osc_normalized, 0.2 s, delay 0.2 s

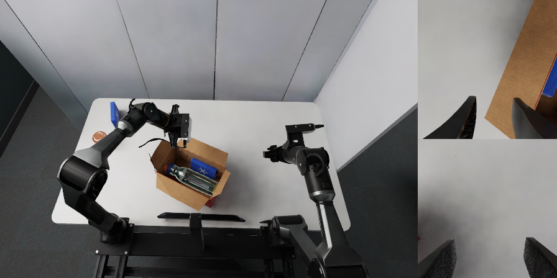R 228 -290 263, 55 3 -83, 7 -100 1, 60. L 337 52 215, 24 -51 -82, -97 -4 -26, 30. Camera -158 -40 978, 51 1 -86, 2 -100 0

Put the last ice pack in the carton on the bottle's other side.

[0.000, 0.000, 0.000, 0.000, 0.000, 0.000, -0.28, 0.049, 0.096, -0.024, 0.003, 0.034, 0.125, 0.38]
